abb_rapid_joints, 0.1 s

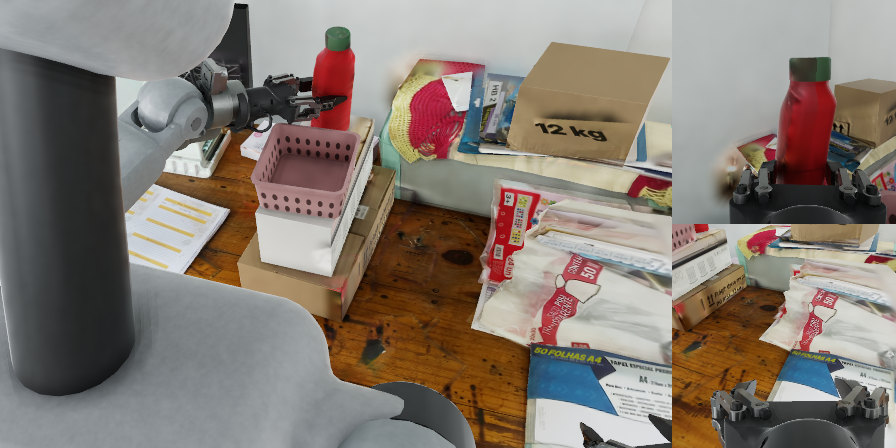R joints 83 -73 -87 116 3 -29 -78, 300 -451 187, 74 31 -59, 39 -92 1, 89. L joints 22 -66 -1 -76 -28 23 25, 727 43 297, 72 -67 -20, -68 -73 1, 52. Camera -185 -226 969, 66 19 -72, 28 -96 0
T_ROB_R: MoveAbsJ [83.2,-73.3,-86.8,115.9,3.4,-29.1,-78.4], vmax, fine, tool0;
T_ROB_R: g_MoveTo 89.4;
T_ROB_L: MoveAbsJ [21.8,-66.1,-1.5,-76.5,-27.8,23.4,25.1], vmax, fine, tool0;
T_ROB_L: g_MoveTo 52.0;

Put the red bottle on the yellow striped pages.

T_ROB_R: MoveAbsJ [80.0,-70.6,-89.2,116.1,7.9,-27.3,-73.8], vmax, fine, tool0;
T_ROB_L: MoveAbsJ [20.3,-65.7,-2.2,-78.0,-28.5,25.8,25.3], vmax, fine, tool0;
T_ROB_L: g_MoveTo 11.5;
